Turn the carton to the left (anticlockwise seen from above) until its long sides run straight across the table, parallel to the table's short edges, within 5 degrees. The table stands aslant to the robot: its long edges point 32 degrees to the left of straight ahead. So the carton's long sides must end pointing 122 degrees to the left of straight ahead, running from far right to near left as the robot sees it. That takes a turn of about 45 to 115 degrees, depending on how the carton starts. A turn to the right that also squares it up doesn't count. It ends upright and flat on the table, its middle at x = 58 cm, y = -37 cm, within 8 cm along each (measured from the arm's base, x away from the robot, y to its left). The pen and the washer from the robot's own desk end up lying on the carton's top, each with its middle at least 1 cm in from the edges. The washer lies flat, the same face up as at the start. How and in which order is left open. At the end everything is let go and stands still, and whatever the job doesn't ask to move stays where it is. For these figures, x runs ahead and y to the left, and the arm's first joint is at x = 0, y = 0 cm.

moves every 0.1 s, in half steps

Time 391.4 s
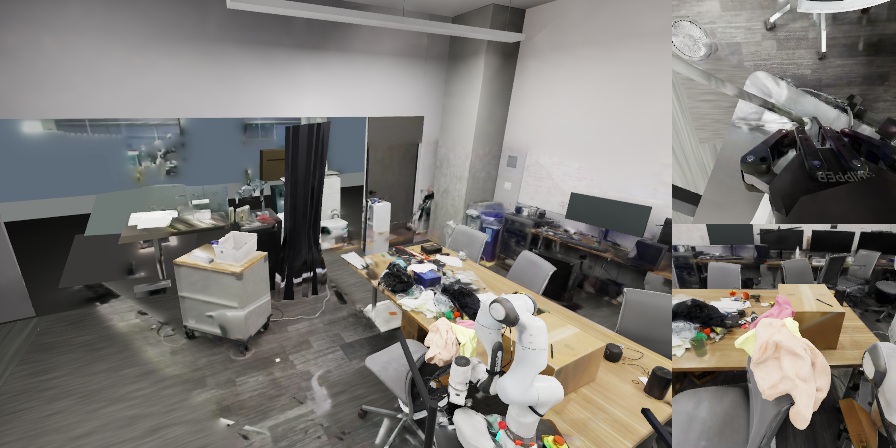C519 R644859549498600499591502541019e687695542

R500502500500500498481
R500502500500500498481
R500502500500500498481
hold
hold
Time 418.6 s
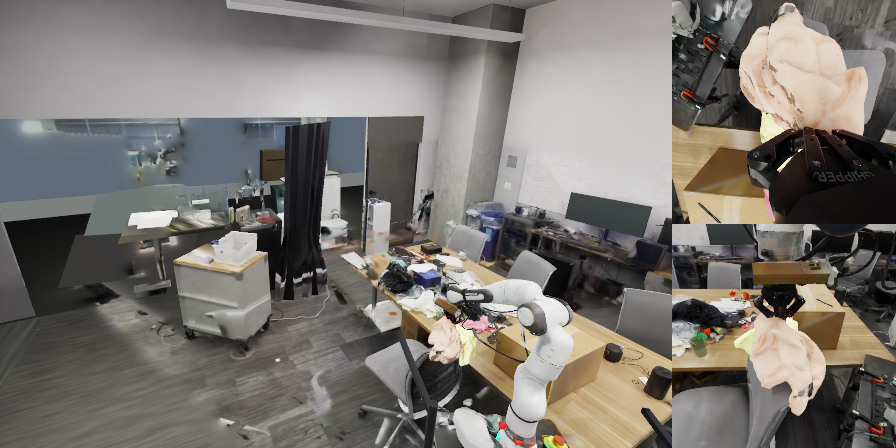C519 R662783626501600501444500583000e704686518

R491522494
R487518493
R483514495
R481510494
R481508494
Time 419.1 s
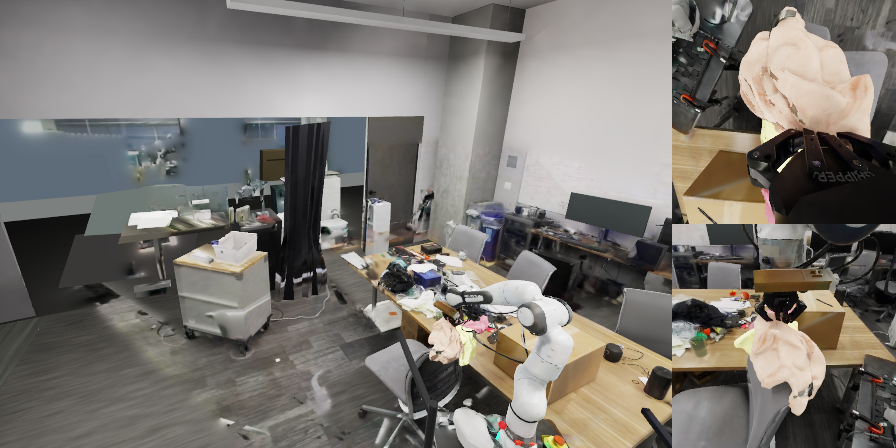C519 R660786625501600501444500583000e703686518

R481506492
R481506492
R485504495
R489502496
R492500499
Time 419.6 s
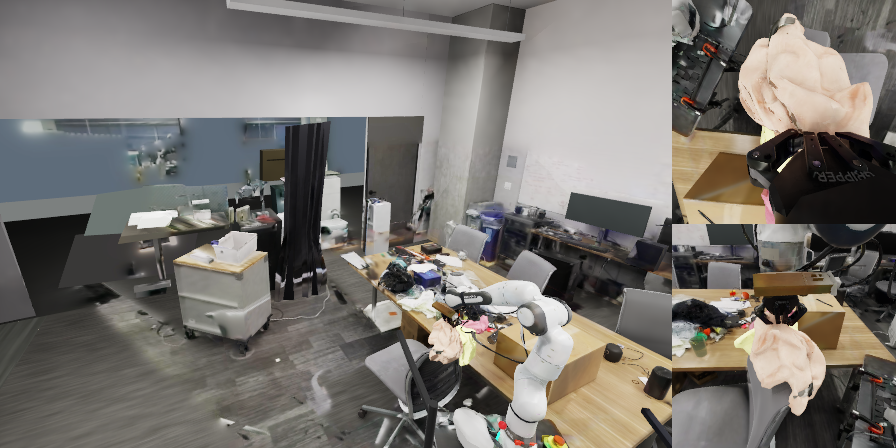C519 R658786624501600500445500583000e703686518

R494500499
R494500499
R494500499
R494500499
R494500499
R494500499
R496500499
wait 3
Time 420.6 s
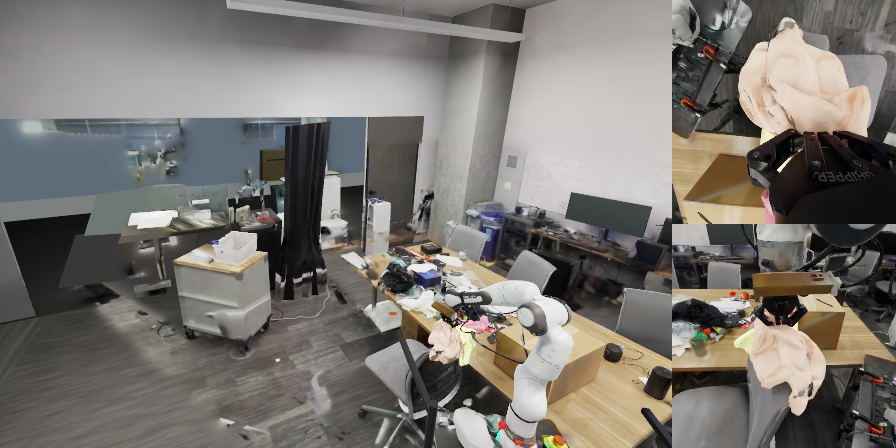C519 R657786623500600500445500583000e703686518

hold
hold
hold
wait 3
R504468503500502500500
R505434505500506500500
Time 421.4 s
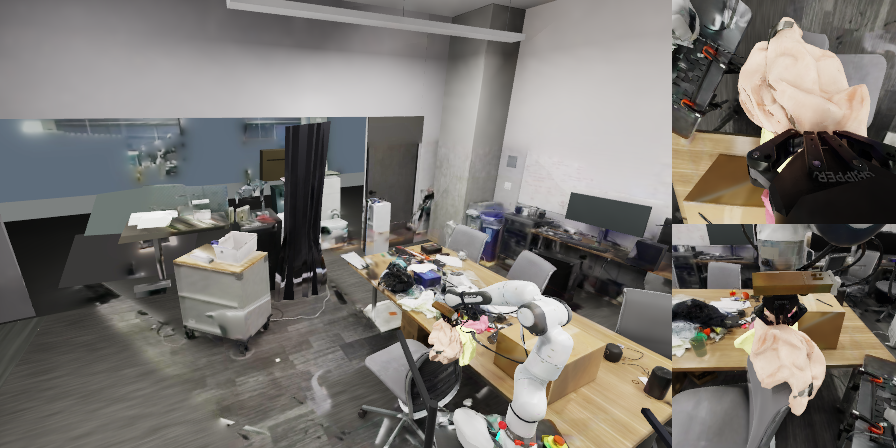C519 R657785624500600500445500584000e704686517

R515406499500508500500
R524386490498510500500
R554408461498512498500
R581436436498514498500
R602470416499514496500e630524425
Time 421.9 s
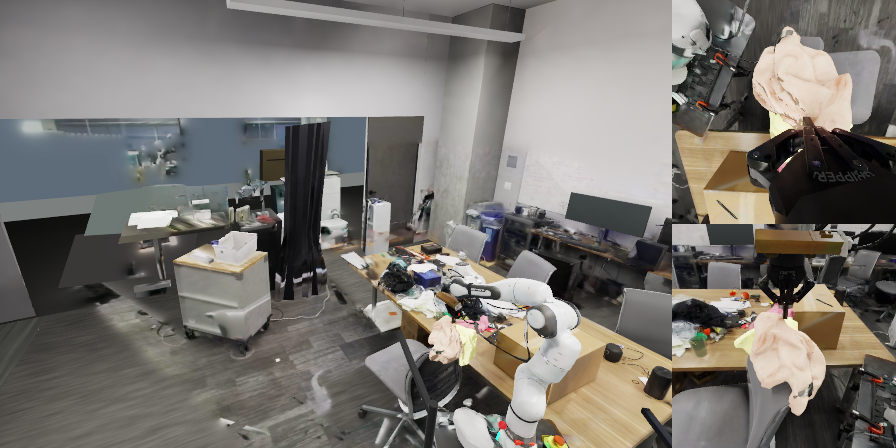C519 R663771621499600500451500587000e711686512

R608492403501514496500e641534413
R591528405500510498500
R573556416502506500500
R547584438
R524600460
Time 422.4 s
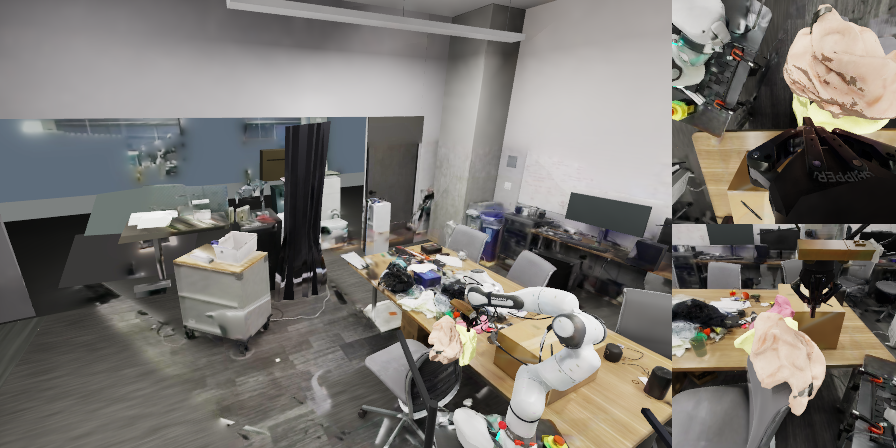C519 R677777607499600498456501590000e727690502

R508610477
R504614489
R505598495
R508582500
R507552503
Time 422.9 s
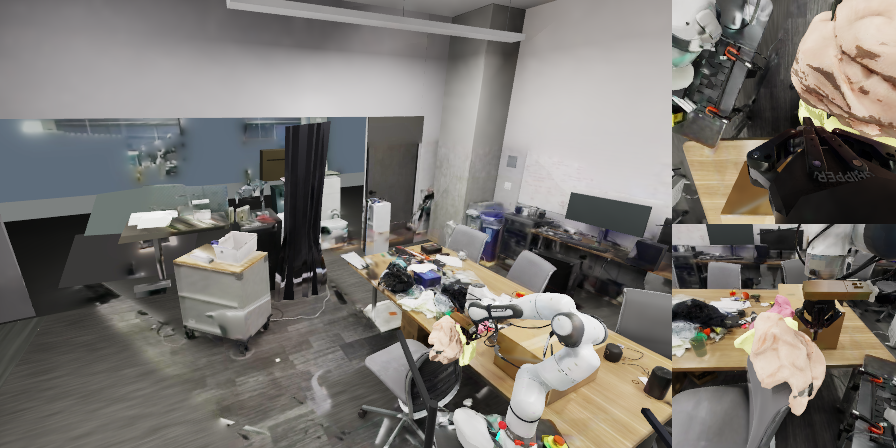C519 R677794604498600499456501590000e727690502

R507530505
R507516507e510504512
R507510507
R503508505
R498506502
